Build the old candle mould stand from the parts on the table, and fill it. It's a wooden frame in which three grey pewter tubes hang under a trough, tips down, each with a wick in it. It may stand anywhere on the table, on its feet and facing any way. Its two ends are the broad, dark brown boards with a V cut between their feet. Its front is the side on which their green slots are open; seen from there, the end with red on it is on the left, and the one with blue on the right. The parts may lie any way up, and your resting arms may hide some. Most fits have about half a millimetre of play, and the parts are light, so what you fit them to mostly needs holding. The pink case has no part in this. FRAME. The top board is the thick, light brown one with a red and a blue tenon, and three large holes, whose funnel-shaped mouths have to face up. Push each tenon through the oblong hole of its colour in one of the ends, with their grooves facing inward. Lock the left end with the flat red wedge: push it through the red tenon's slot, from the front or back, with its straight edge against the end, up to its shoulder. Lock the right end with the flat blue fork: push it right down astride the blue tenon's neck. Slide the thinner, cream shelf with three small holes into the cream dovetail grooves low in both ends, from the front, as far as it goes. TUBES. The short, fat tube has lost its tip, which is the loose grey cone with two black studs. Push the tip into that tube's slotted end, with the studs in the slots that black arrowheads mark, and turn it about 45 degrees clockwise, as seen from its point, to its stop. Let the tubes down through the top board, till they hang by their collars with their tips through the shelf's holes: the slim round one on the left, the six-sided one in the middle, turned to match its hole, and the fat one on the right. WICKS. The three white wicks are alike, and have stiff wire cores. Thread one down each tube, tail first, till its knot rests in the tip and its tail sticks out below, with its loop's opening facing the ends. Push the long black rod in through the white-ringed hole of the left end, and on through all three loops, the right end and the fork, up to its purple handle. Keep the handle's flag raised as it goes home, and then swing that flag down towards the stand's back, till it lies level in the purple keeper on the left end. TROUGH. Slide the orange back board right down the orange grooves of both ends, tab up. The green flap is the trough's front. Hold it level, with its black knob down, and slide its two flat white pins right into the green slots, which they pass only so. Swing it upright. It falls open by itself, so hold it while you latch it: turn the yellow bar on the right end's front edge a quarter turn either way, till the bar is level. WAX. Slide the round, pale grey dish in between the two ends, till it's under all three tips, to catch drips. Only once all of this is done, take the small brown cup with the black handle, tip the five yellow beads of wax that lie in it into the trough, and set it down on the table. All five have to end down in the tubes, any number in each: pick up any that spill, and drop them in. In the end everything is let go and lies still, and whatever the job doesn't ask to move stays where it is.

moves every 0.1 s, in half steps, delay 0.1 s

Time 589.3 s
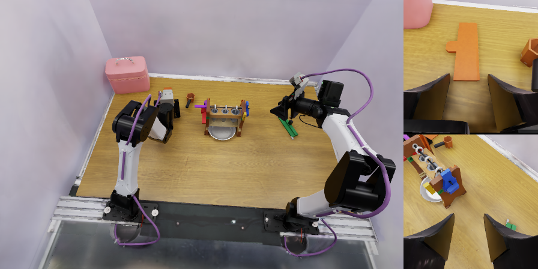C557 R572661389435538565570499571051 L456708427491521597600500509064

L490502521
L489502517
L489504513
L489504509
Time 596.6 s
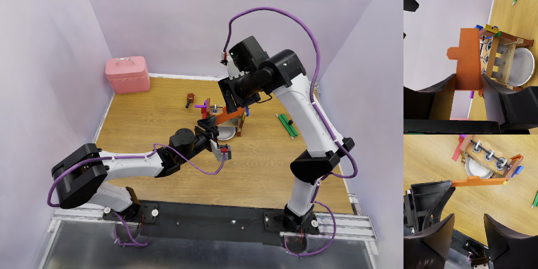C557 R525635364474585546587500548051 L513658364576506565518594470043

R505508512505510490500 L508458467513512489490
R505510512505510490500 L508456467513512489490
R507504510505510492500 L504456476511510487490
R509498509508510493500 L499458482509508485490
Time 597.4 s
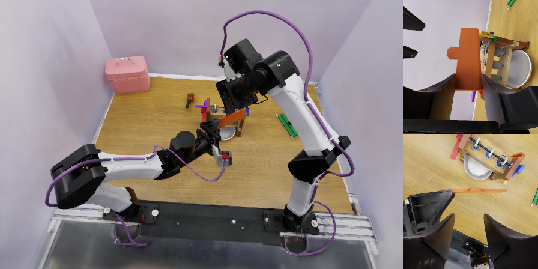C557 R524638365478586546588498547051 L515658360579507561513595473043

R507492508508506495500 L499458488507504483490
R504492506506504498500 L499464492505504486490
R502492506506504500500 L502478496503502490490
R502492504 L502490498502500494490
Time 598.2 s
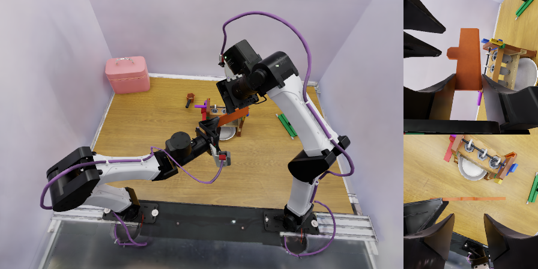C557 R526638366482585549590494544051 L515652359581498559520595476043

R498496500 L498508504
R500496498 L500508502
R500496498 L500508502
R502496498 L500506502
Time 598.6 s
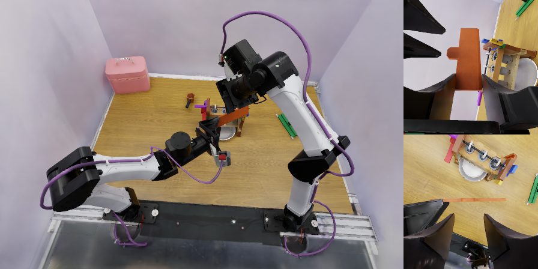C557 R525637366482585549590494544051 L515652358581498559520595476043

R502498496 L500506502
R502498496 L500506502
R502498496 L500506502
L498504502
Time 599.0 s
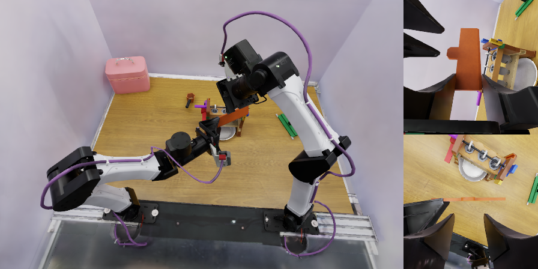C557 R526637366482585550590494544051 L515652359581498559520595476043

hold
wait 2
R497512508
R493522515
R491530519
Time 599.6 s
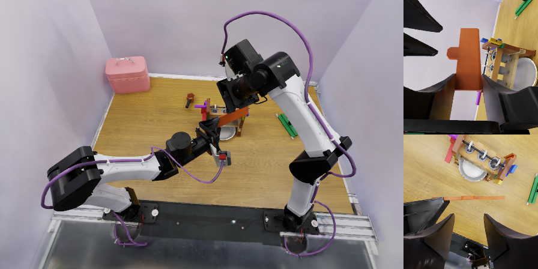C557 R525638366482585550590494544051 L515653359581499559520595475043

R491528521
R493516521
R493508519504498506500
R495506516504498506500
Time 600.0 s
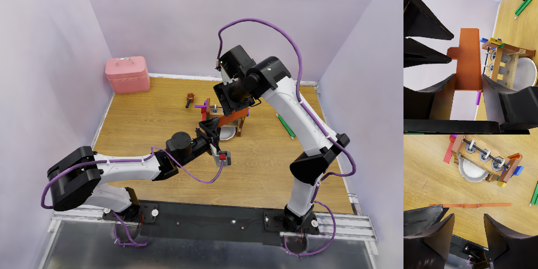C557 R524643368483586548590494544051 L515653359581499559520595475043

R497508516
R499508516
R499508518
R503508516
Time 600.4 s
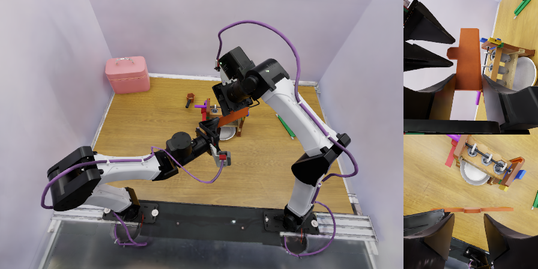C557 R523644369481585549590495544051 L515653359581499559519595475043

R503506512
R505504510
R505502508
R507500508
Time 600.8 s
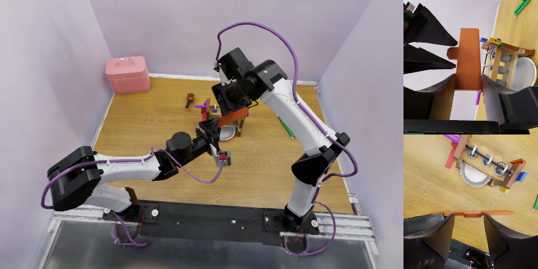C557 R522646370481585549590495544051 L515653359581499559519595475043

R506498506
R508498505
R506500504
R504500502500500500460
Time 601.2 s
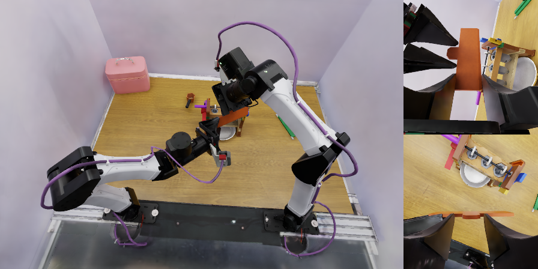C557 R523646371480585549590495544051 L515653359581499559519595475043

R502500500500500500460
R500498500500500500460
R500500500500500500473
R500500500500500500473
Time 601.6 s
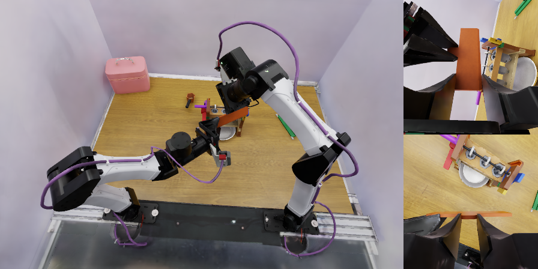C557 R523646371481585550589494544027 L515653359581499559519595475043

R500498500500500500473
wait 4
L502500500500502500516
L502500500500502500516
L502500500500502500515
hold
